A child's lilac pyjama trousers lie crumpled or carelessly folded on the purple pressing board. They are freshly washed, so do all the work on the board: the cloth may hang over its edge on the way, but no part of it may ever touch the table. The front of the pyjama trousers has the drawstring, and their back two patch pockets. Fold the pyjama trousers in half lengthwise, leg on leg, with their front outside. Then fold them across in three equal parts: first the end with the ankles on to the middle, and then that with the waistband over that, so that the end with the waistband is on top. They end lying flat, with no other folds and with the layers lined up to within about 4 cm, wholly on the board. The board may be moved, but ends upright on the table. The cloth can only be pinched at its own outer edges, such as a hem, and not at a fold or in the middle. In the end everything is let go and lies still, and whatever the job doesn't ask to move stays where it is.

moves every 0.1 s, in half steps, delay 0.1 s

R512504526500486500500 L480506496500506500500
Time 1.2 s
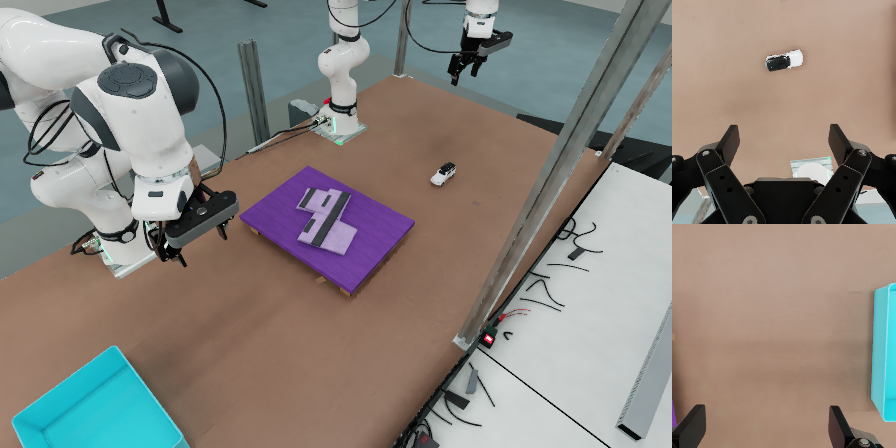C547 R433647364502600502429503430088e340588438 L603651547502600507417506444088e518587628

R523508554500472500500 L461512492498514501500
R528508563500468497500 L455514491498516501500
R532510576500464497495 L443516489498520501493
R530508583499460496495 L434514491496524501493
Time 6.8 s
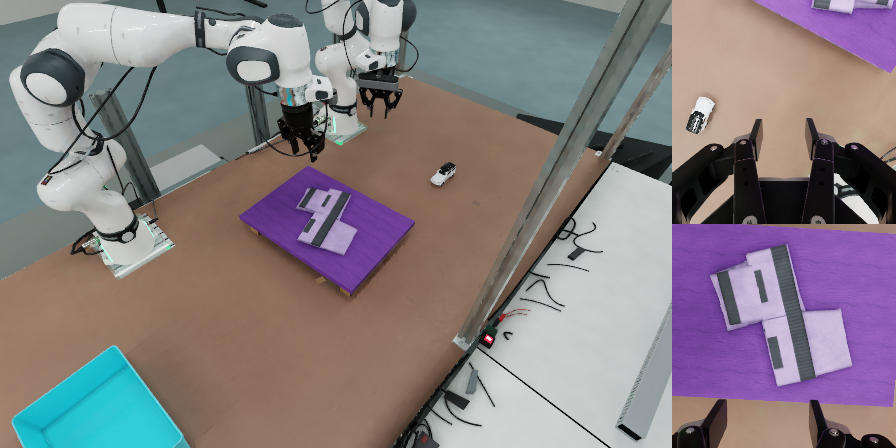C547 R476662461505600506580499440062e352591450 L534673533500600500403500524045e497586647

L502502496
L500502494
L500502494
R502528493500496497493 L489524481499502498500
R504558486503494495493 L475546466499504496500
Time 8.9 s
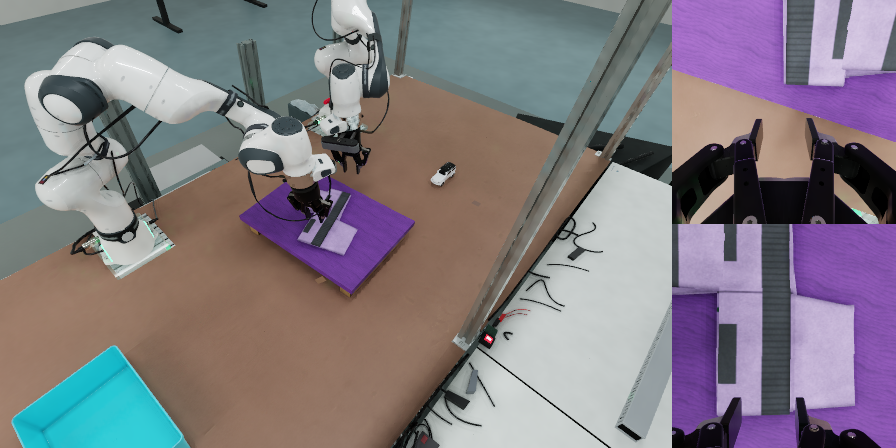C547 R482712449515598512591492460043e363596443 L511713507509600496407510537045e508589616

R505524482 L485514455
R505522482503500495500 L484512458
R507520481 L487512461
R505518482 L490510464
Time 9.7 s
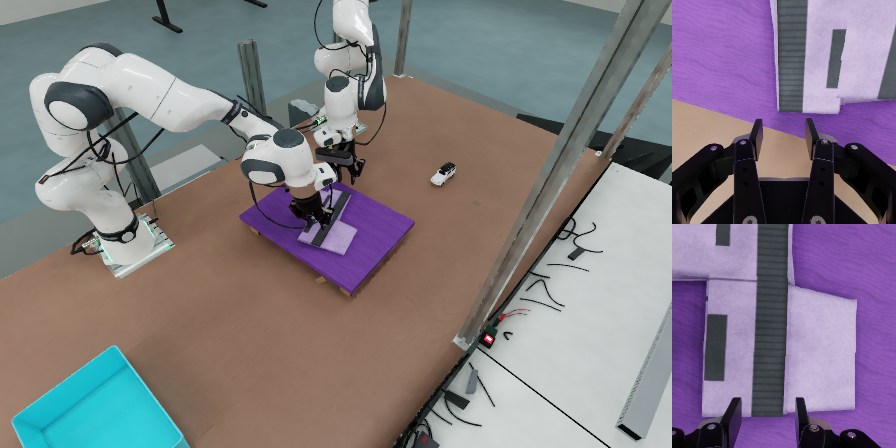C547 R483717446515598513592491463043e366598441 L507719500509600497408509538045e511593607

R508510485 L496500474498498494500
R508508485 L498498480498498494500
R507506486 L503496482
R507504486 L504494483499496496500
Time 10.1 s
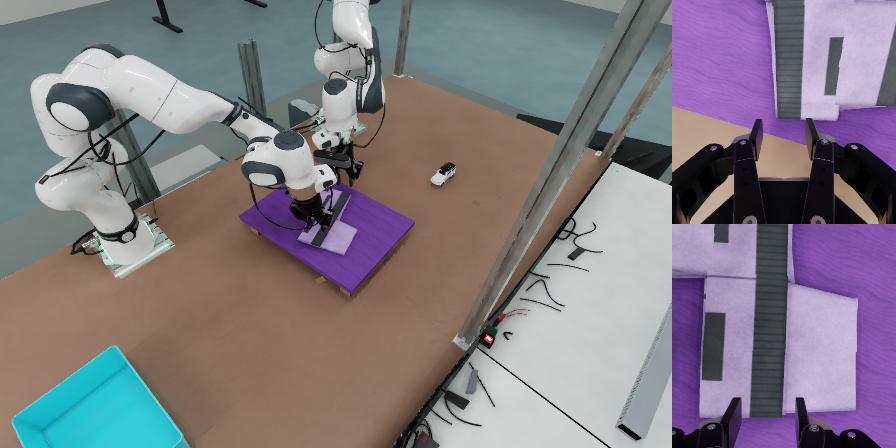C547 R483718446515598513592491463043e367599441 L505720499509600497408510539045e511594605

R508504488 L504494483499496496500
R507504486 L502494485499496496500
R505504490 L502496487
R502504493 L500498494
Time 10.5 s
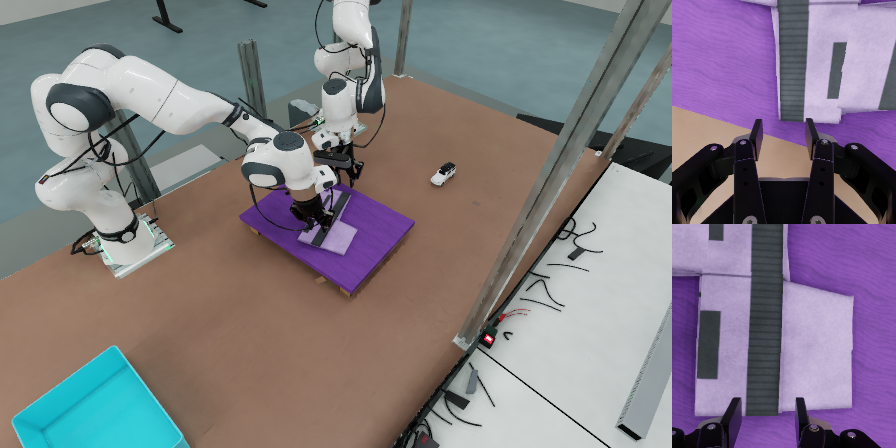C547 R484718445516598513592490462043e367599440 L506719497510599495408511538045e511594605

hold
L504498505
R498498504 L505498503
R498498504 L505498503
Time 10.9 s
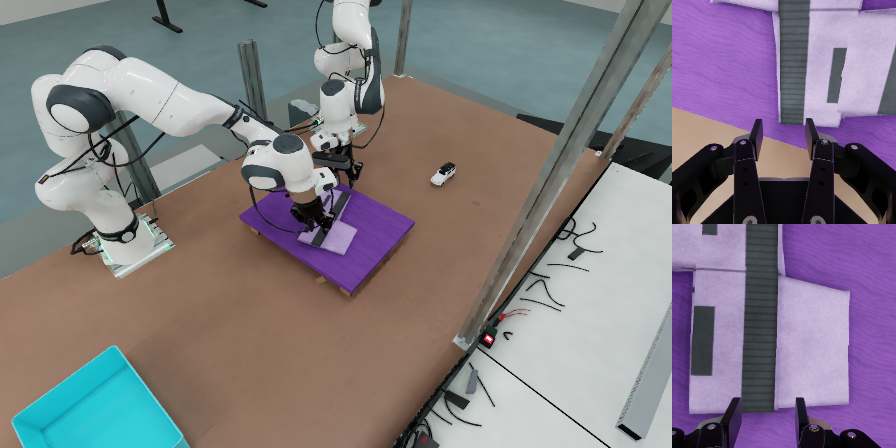C547 R485719444517598513592489462043e367599440 L505719496511599496408511537045e511595604

R498498504 L503498503
R498498504
R497498503
R497498503
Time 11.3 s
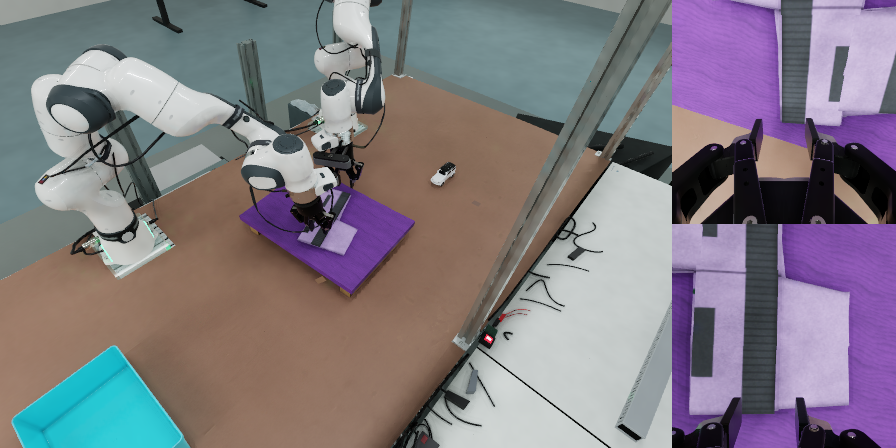C547 R485719444517598514592489461043e367599440 L506719497511599496408511537045e512595604

R497498503
R497498503
R498518504 L504520502
R500532506 L506536500
R502542506 L506544500
R504548507 L504550499
R505546506 L505546496
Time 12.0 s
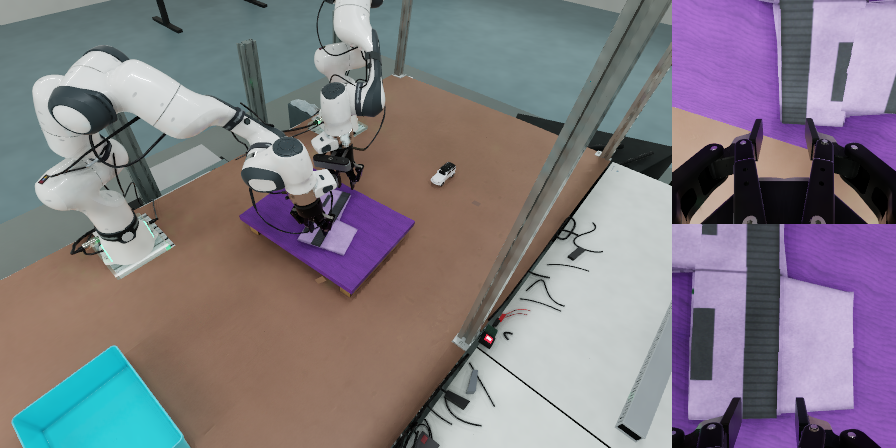C547 R484722445517597514592489461043e368600440 L506722497512599498408512538045e512595602

R505538503 L505540493
R506532500 L506534495
R504522499 L503524495
R506520498 L503522495
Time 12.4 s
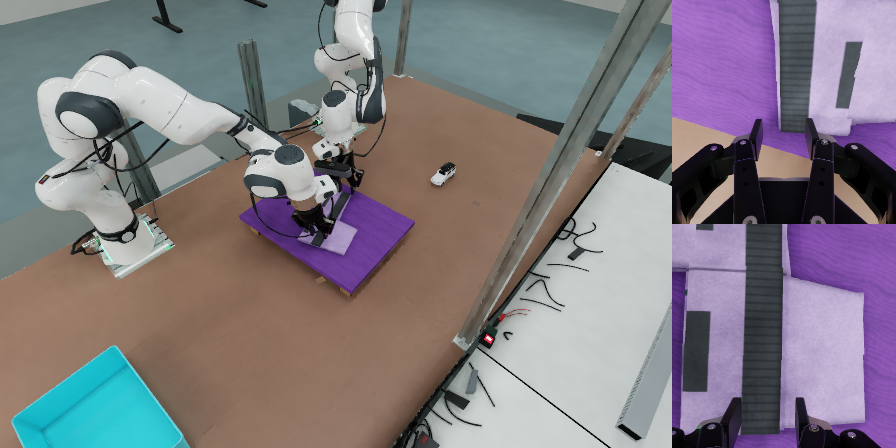C547 R485727446517597515592490461043e371602439 L507727497511599498408511538045e514597599

R506522498 L502522496
R506524498 L503524495
R507524496 L502524496
R506520495496498501479 L502520496496500501476
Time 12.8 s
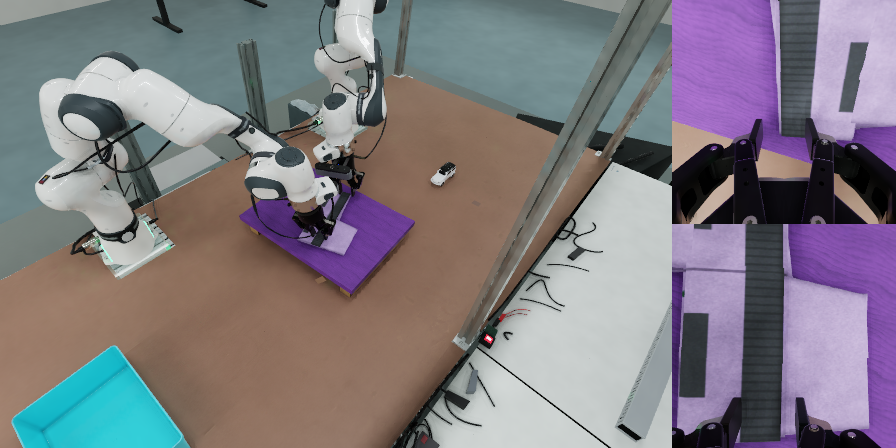C547 R485729446517597516592490461043e372603438 L507729497511599498408511538045e514598598

R505514493496498501479 L500514497496500501476
R506510492496498501480 L500510497494500500478
R506506492 L500506497494500500494
R508506491 L500506497
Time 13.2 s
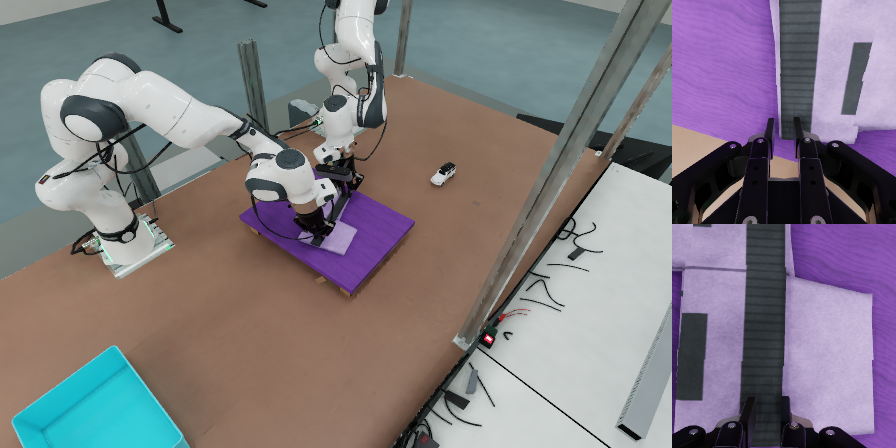C547 R485730447517597516592490461022e373603438 L507730497511599498408511538021e515598598

R508506493 L498508501
R507506496 L497506503
R507504499 L497502503
R504502499
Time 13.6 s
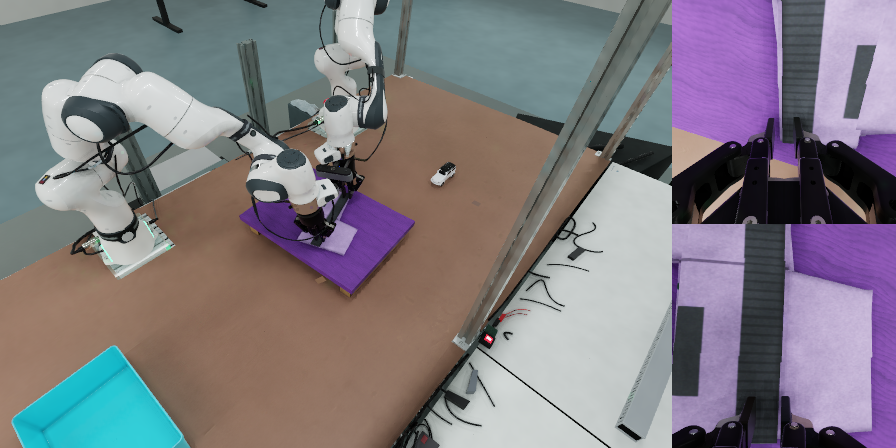C547 R485730446517598515592490463022e373604438 L508731496511599496408512538021e515598597

hold
hold
R497500500500504500478 L503496500500500500478
R496500501500502500478 L503496500500500500478
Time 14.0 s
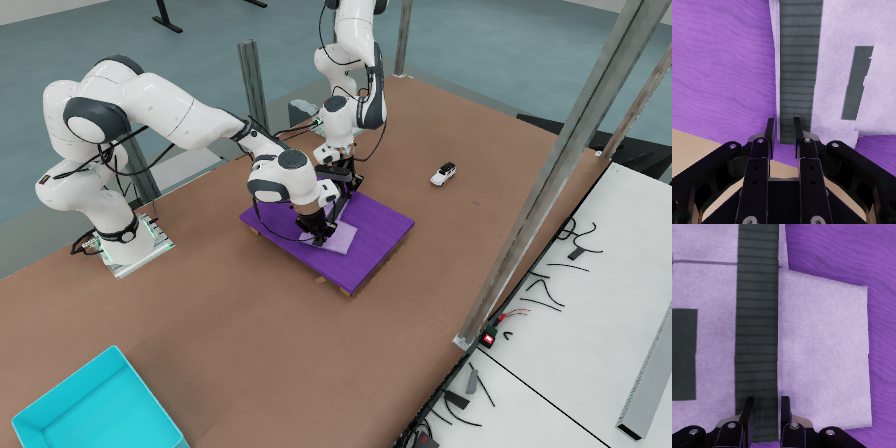C547 R486731446517597514592489462022e374604438 L507732497511599496408512538020e514598597

R496500501500502500479 L501496502500500500481
R496502501500500500488 L500496500500500500488
R496500501500500500488 L500496500500500500488
R496500501500500500488 L500496500500500500488
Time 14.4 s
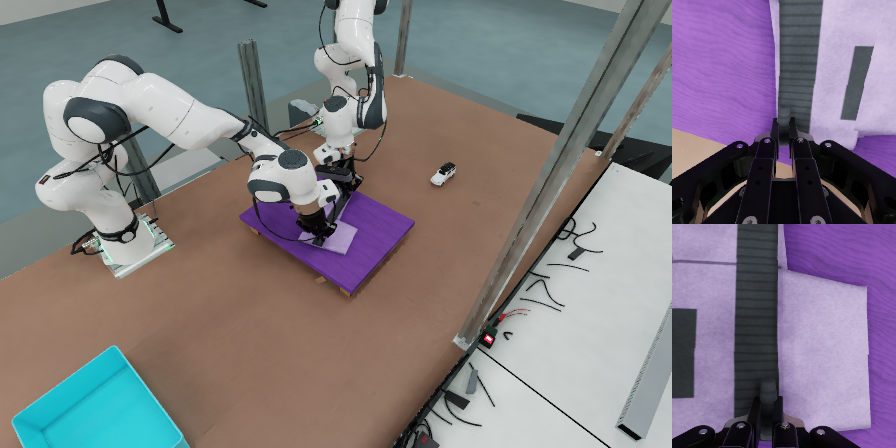C547 R486731446517597514592490462012e374604438 L507732497511599496408512538012e514598597

R496500501
R496500501
R496500501
R496500501
R496500501
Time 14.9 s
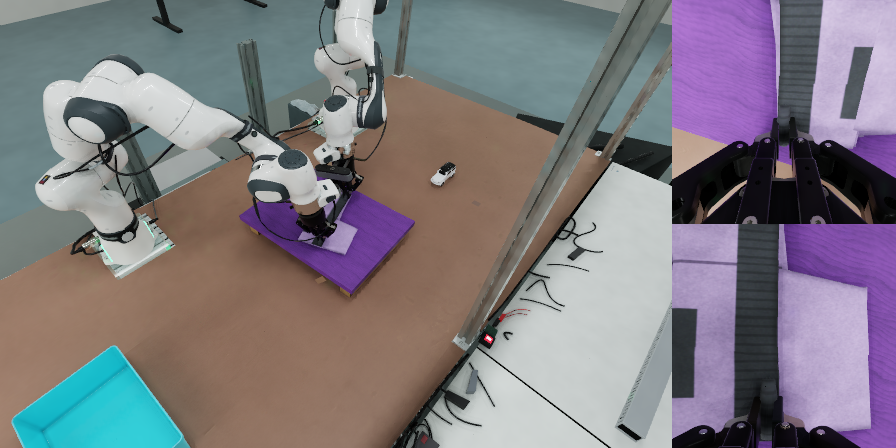C547 R486731446517597514592490462012e374604438 L507731496511599495408512537012e514598598

R496500501
hold
hold
hold
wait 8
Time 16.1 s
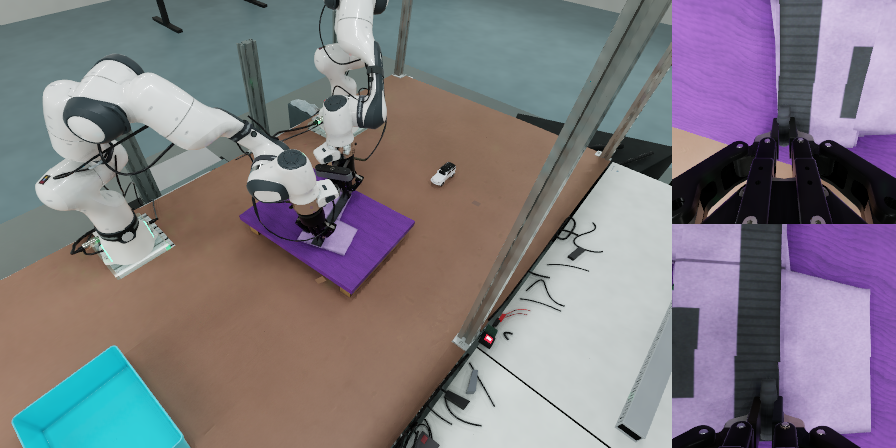C547 R486731446517598514592489462012e374604438 L507731496511599495408512537012e514598598

hold
R495452504 L497456505
R490408506 L491410508501502502490
R481368514501504502490 L485370513
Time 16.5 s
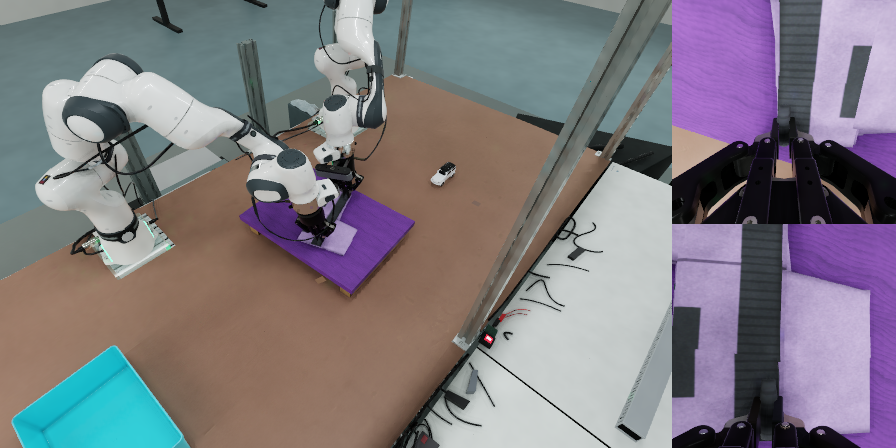C547 R486729446517598514592489462012e372603439 L507730497511599496408512537012e513597599

R470342521504506502490 L483344514500508503490
R456334528506506500490 L480340523498510504490
R445340532507508502490 L476348527498512504490
R438350536507508502490 L473356529497512505490
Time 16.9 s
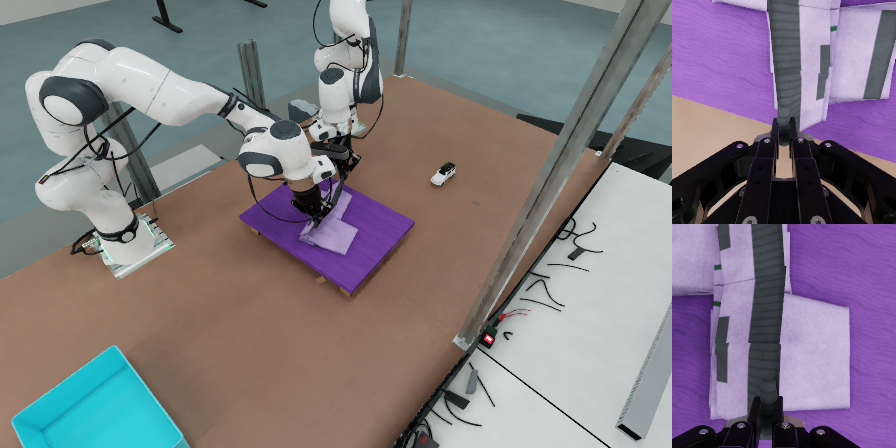C547 R483709449517598514591489460012e362596443 L504709500510599496409511539012e508591611

R438358538507510502490 L468364530498512507490
R439360540507510502490 L468366530498512507490
R441360539507510502490 L468364528499512508490
R441358541508508501490 L467362526499512508490
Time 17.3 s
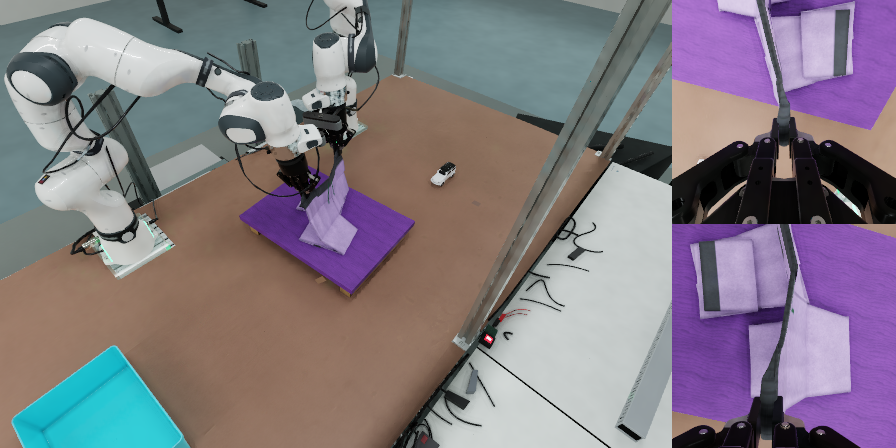C547 R474688454517597514589491455012e347589450 L498688505508600495410509543012e502587625

R441358541508508501490 L463362524499512508490
R440358544508508501490 L460362524498512507490
R442358549508508501490 L456364525497514508490
R443356553510508499490 L451366527497514508490
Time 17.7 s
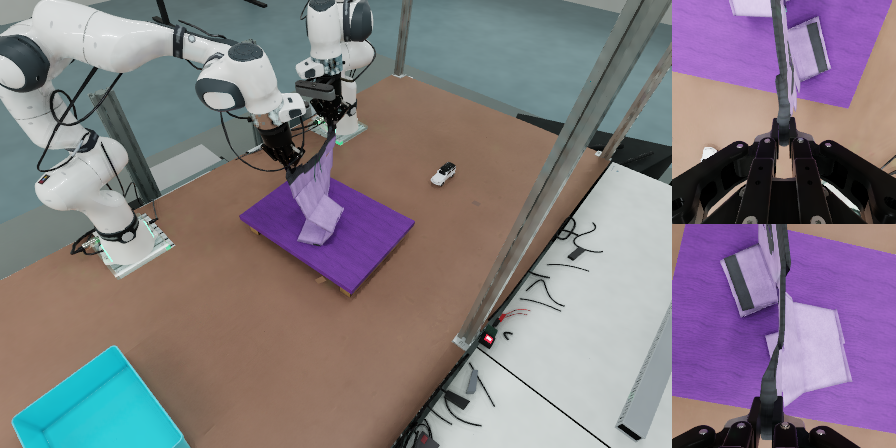C547 R464669459517597515587493451012e334586456 L493668511506600495412507547012e498586634

R444354557510508499490 L448368529498514510490
R444354560510506499490 L448368529498514510490
R443354563511506501490 L448368529498514510490
R442354564511506501490 L450368528498514510490
